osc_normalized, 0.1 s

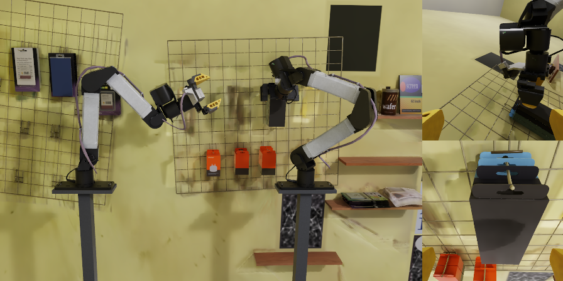R 215 -325 507, 94 1 -35, 2 -100 2, 94. L 83 -59 545, 9 -89 45, -28 -45 -85, 87. Camera -1370 -4 667, 98 -4 -21, -3 -100 1

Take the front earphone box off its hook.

[0.000, 0.000, 0.000, 0.000, 0.000, 0.000, -1.00, 0.000, -0.002, 0.000, 0.003, -0.003, -0.002, -0.82]
